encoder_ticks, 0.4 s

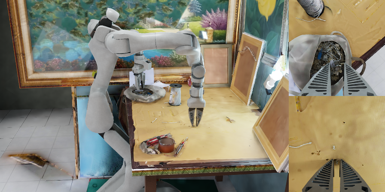R joints 27 -12 -122 -87 75 -57 20, 326 -29 18, 0 0 -100, 99 -11 0, 18. L joints 160 63 -75 -148 -17 74 -56, 51 443 102, 4 3 -100, -72 -69 -5, 38. Base. Camera -171 -1703 823, 11 93 -34, 99 -12 0
2350,1907,658,1053,2901,1394,2280,18,3870,2768,1200,366,1855,2886,1412,38,0,0,2048

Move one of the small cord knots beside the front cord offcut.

2349,1911,656,1059,2901,1398,2280,18,3870,2768,1200,366,1855,2886,1412,39,0,0,2048
